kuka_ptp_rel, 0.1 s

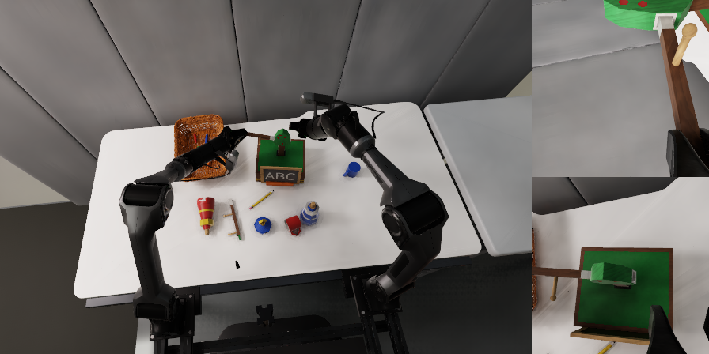R joints 20 102 -91 -4 53 31, 440 -140 266, 53 13 -84, -10 -97 -21, 31. L joints -9 123 -76 62 -54 61, 509 56 186, 56 -82 -16, 2 21 -98, 9. Camera -80 21 982, 47 -3 -88, -9 -100 -1

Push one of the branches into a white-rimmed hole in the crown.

R: GRIP(31.9)
L: PTP_REL {A1 -0.38, A2 0.07, A3 -0.01, A4 -0.41, A5 0.21, A6 0.26}
L: GRIP(0.0)
